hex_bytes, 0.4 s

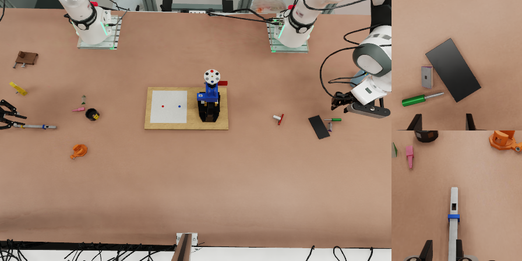R -764 870 340, 62 78 0, -3 3 -100, 28. L 602 803 368, -1 100 0, -97 -1 26, 50. Camera 936, 0 95 32, 100 0 0

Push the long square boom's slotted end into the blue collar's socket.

7FC80180A804805808AD78008008008008008006FE
